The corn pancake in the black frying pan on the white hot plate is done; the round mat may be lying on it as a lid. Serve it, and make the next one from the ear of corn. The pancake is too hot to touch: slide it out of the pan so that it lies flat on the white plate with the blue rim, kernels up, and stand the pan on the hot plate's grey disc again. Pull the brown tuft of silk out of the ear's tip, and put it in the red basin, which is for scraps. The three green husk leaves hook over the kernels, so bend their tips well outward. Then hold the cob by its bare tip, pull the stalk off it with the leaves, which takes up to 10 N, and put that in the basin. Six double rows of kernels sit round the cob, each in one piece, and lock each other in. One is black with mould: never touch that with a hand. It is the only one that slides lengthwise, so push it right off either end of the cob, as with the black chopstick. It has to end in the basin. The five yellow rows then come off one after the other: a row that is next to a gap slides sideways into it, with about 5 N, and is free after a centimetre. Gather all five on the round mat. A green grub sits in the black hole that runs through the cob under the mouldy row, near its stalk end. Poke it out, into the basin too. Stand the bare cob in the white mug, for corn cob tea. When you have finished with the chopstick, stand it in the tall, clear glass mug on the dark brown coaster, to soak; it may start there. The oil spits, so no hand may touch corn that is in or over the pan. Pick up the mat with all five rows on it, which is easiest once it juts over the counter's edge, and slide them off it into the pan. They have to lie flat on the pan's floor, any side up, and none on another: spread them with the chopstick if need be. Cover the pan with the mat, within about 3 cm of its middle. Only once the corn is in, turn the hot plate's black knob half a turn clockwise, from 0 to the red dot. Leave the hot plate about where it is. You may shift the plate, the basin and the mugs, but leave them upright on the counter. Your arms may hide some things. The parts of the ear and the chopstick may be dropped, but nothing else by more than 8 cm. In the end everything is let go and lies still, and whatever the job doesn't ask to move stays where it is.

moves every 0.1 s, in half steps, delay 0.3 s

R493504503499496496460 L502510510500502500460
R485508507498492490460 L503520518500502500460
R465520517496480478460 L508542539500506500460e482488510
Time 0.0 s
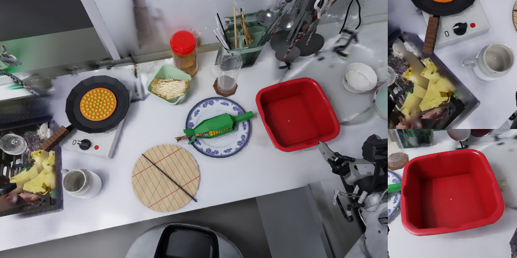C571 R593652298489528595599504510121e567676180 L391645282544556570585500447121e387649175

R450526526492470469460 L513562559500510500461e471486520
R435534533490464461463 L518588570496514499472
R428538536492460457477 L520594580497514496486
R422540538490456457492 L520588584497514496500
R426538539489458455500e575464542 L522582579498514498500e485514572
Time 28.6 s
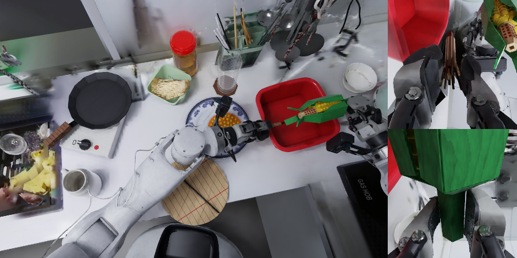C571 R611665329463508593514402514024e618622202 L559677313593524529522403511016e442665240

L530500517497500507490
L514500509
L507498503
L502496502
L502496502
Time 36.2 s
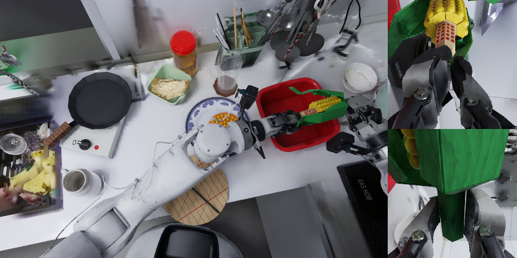C571 R611665329463508593514402514024e618622202 L573658310594513532512401505000e449660245

L501496496
L481510518e477498519
L463526540e466496525
L457534551
L468526537
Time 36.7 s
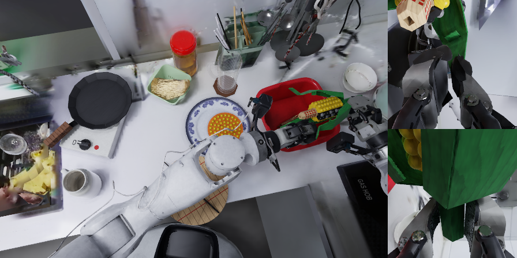C571 R611665329463508593514402514024e618622202 L578654303594512531511401505000e452660243

L477516527
L490506512
L495502507
hold
hold
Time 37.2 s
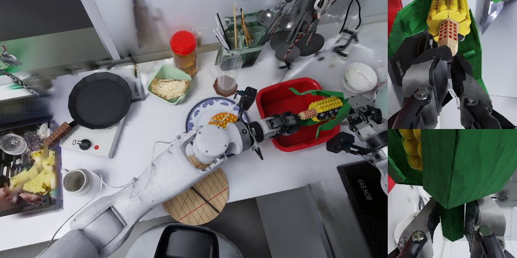C571 R611665329463508593514402514024e618622202 L571660311594513531512401505000e447660247

hold
hold
L498500502500500500538
L498500500500500500538
L498500500500500500529
L500500500500500500510
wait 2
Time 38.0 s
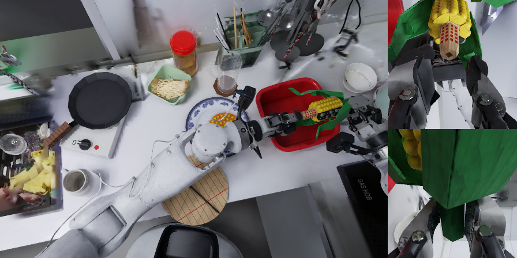C571 R611665329463508593514402514024e618622202 L571660312594513531512401505032e446660247

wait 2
L509500502502500500500
L517502505
L530506508504500501500
L536508509507502503500
L539508511507502503500
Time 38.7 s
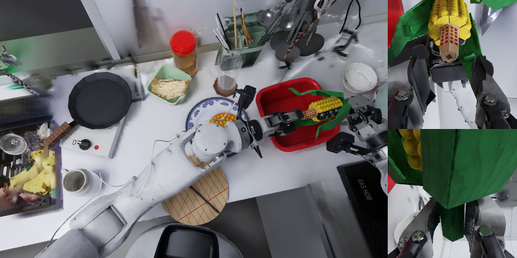C571 R611665329463508593514402514024e618622202 L571660312594512531511401504038e447659247

L539506511507502503500
L532506506507500503500
L523504504
L512504500e504488511
L506502499e498492511
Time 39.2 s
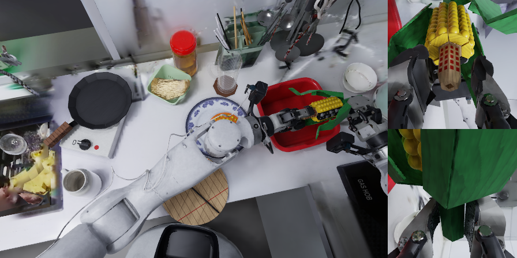C571 R611665329463508593514402514024e618622202 L580661315594512531513401499038e454654250

L500504500
L498504502
hold
hold
hold
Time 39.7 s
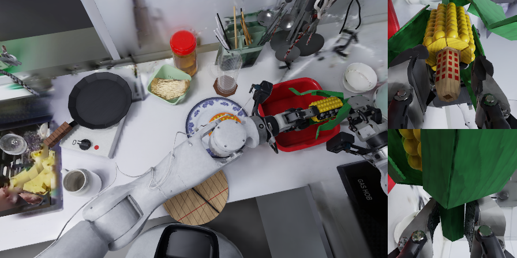C571 R611665329463508593514402514024e618622202 L582661316594512531513401498038e456652252

hold
L500502500500500500462
L500502500500500500462
L500500500500500500475
L500500500500500500479
L500500500500500500479
L500500500500500500479
hold
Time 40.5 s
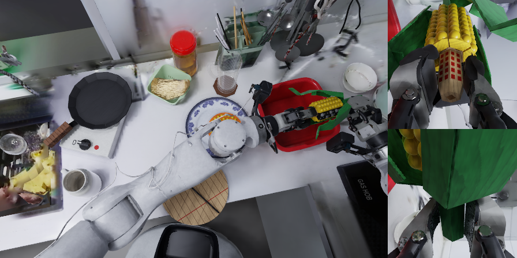C571 R611665329463508593514402514024e618622202 L582661316594512531513401498022e455652252

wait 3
L489500496
L480500494
L471498489
R508500500 L467498486
R504500499 L454496482
L443492478
L421484471
L402480466
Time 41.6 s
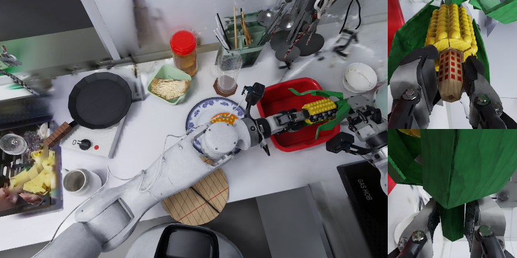C571 R611665329463508593514402514024e618622202 L575661314594512532514401498022e449656250

R496502499496500501490 L393480464
R496502499492502502490 L393480464
R492504500483504505490 L400484481507500503490
R485508499475506509490 L406488498513500506490
R477508496464510513490 L414490521520498510490
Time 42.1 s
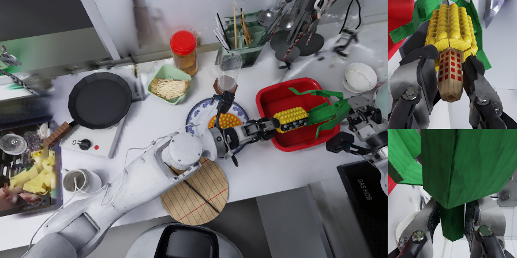C571 R611665329464510593514402516024e618622201 L553659307594513532514401498022e428663245

R471510496454514517490 L417496536525496513490e444488495
R467506496450514518490 L421496544527494515490e451486497
R465506497447514519490 L419496546525494515490
R465504499447514519490 L419496546525496515490
R462504501447514520490 L420494548527496515490
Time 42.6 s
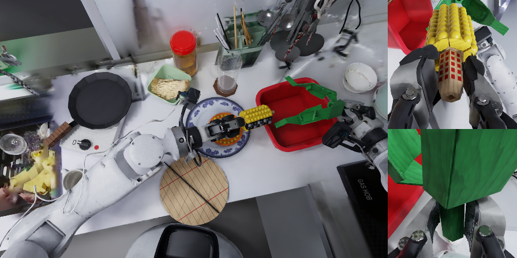C571 R607670328471537588528415545024e619618199 L531658310592516535523404484022e410662242

R462506501447516520490 L421496546527496515490
R468506502447516519490 L423496545528496517490
R470512502452512515490e476506568 L429496542525496515490e468484492
R474518505460510514490e472508567 L434496539523496512490e476488490
R480534502470510512490 L450500528514496508490
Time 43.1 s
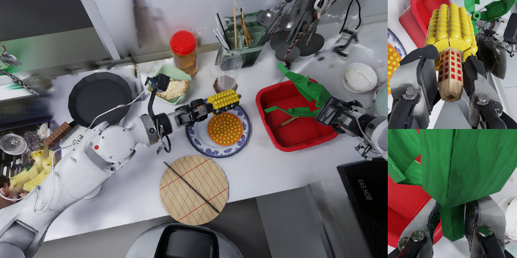C571 R599675325473572563550455574024e617615207 L511659322588520543537414464022e397656242

R486542501475508507490 L463502521510496508490
R492552500485504505490 L482500512507498505490
R492558502493500503490 L489498506
R497566496 L494496503
R497566496 L496498503
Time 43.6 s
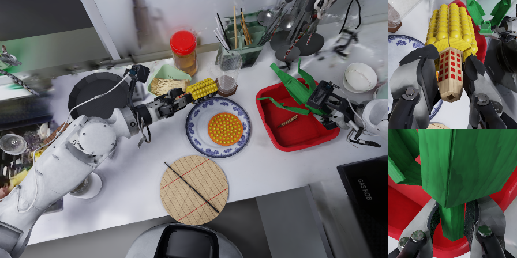C571 R594682326469585542560483578024e612617220 L498659329585521548545424453022e391652241

R497550496
R497536496
R498516500
R498508500
hold
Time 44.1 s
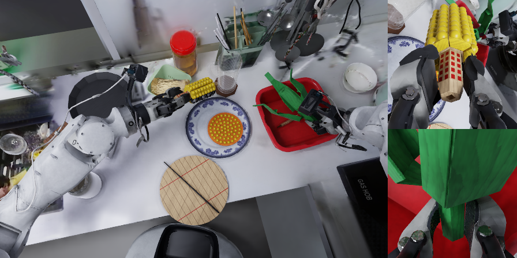C571 R594695325468586540560486578024e609621223 L497659329585521548546425452022e390652241

R496502499
hold
hold
hold
hold
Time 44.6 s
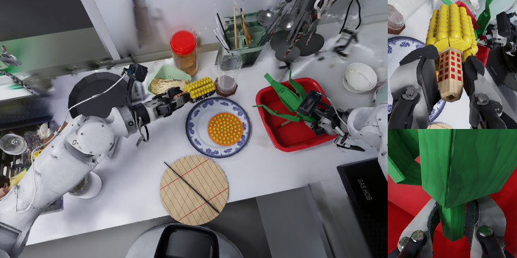C571 R594696325468586540560486578024e609622223 L497659330585521549546425452022e390652241

R500502500500500500519
R500502500500500500519
R500500500500500500516
hold
hold
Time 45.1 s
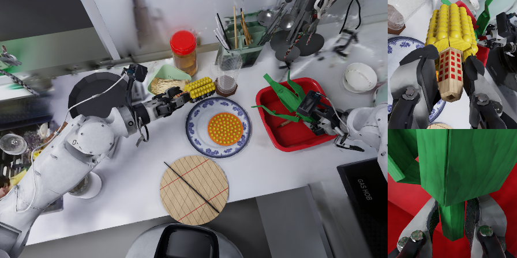C571 R594696325468586540560486579032e609622223 L497659330585521549546425452022e390652241

hold
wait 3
R502488498 L491498504500502500490
R504474497 L481498508500504500490
R507442495 L465502517500506502490
R508416490 L456502523500508502490
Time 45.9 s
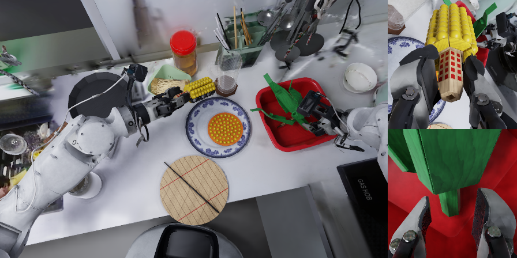C571 R594696325468586540560486579041e609621223 L497658329585521548545425452022e390652241

R506402491 L461502522
R504404489 L472500516500502500490
R485420487500500498500 L489500506
R468434484 L493502505
R437460480498500500500
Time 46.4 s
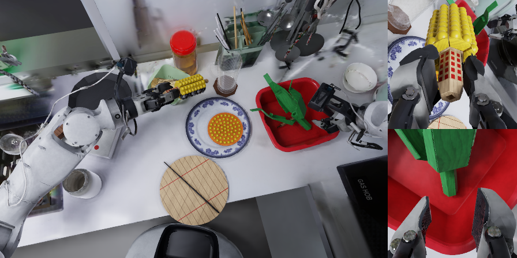C571 R595680322468586539561487578041e613616219 L490658333588520544543425449022e388649242

R420480475496502501500
R394498468494502499500
R379504462494502499500
R368508460494500499500
R366508461492500500500e485522525
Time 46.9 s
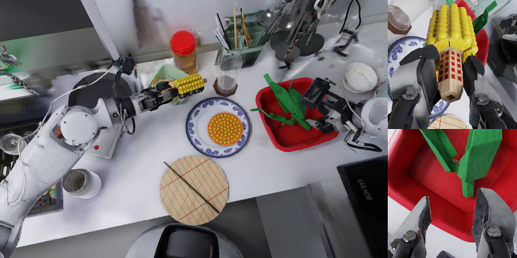C571 R582669317470588538563489577041e614612216 L489658333588520543542425449022e387649242

R366510459492500500500e479526537
R364508461492502502500
R366508461492502500500
R366508459494500499500
R368510458492500500500
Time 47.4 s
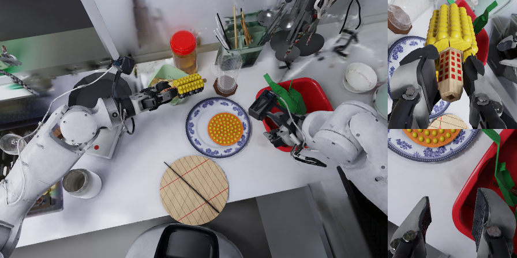C571 R551671308472590534567493574041e611615221 L489659333588520543542425449022e387649242

R370510458492500500500
R368508460492500502500
R368508458494500499500
R372512462494502499500
R375514463494502499500
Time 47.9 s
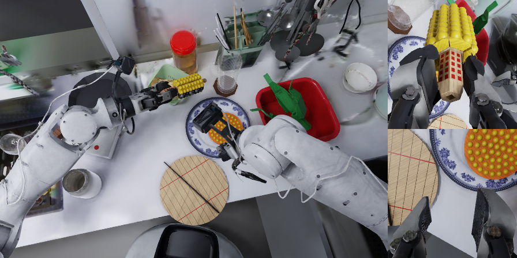C571 R519673299474592528570498571041e600617236 L489659333588520543542425449022e387649242

R396528469494502499500
R413542472494500499500
R448564484e456516517
R468576490e473522507
R491580496
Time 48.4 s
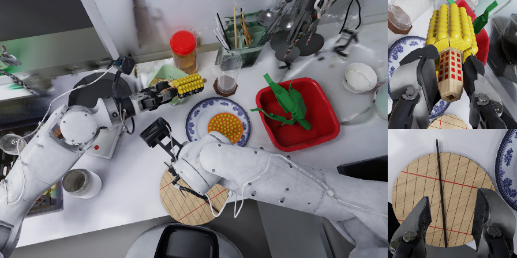C571 R490677290475594524572501569041e581620249 L489659333588520543542425449022e387649242

R495576495
R499554496
R499536496
R498516500
R498506498
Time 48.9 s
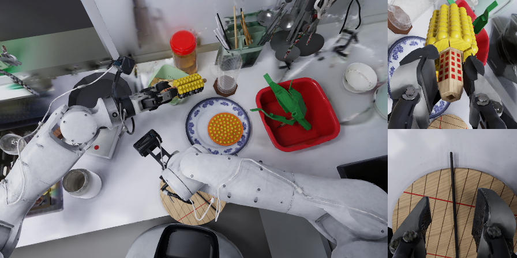C571 R485694289475594523573502569041e575626251 L489659333588520543542425449022e387649242

hold
hold
R498510500500500502534
R496520501500500502534
R500538500500500500522
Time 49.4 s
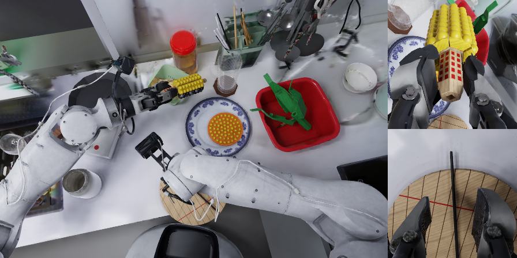C571 R485697288475594523573502569041e574629250 L489659333588520543542425449022e387649242

R500550500500498500505
R500544498
R500532498
R498520500
R498514498
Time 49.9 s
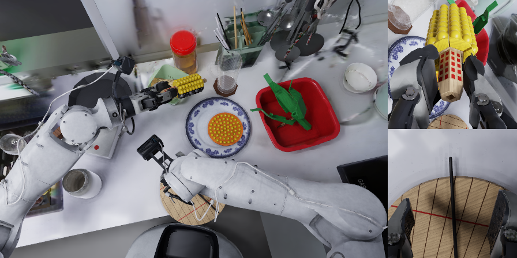C571 R484705289474594523572503569074e574632249 L489659333588520543542425449022e387649242

R498510500
R500510498
R502508498
R502508498
R501508496
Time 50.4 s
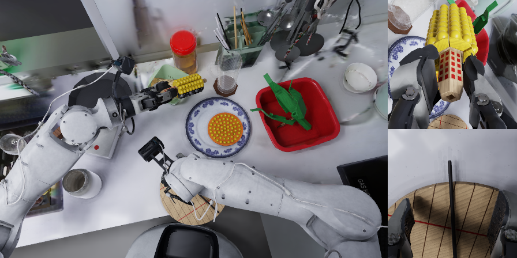C571 R484708289474594523572503569075e573634249 L489659333588520543542425449022e387649242

R501508496
R502508498
R504508497
R503508495
R503508495
R503508495
R503508495
R503508495
R503508495
R503508495
R502502498
R500496500
R503496495490500490500
R507498493482500481500
R507500495482500479500
R507502497484500481500
R504504499489500488500
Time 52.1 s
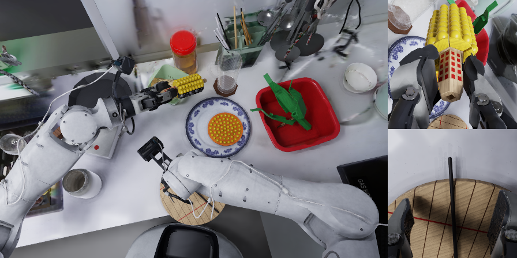C571 R485708288479596518572503569075e571633250 L489659333588520543542425449022e387649242

R500504500
R502508500
R502510500
R502510500e497490505
R502508498e499490504
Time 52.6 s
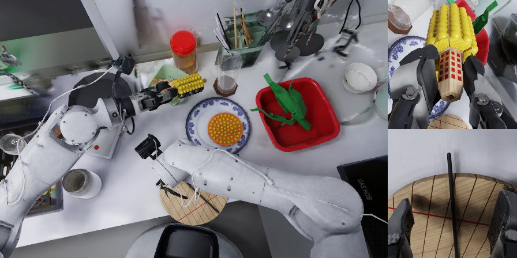C571 R486709287489599509573501569075e564630253 L489659333588520543542425449022e387649242

R504510497
R504508497
R504508497
R504508497
R504508497
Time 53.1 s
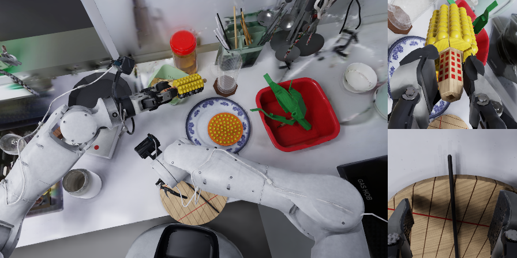C571 R485709287489599509573502569076e563628254 L489659333588520543542425449022e387649242

R506508497
R506508497
R504508497
R504508497
R504508497
R504508497
R502504498500500498460
R500500500500500500460
R497502494498498500460
R497500493498498500460
R498500492498500500466
R499500494498500500481
hold
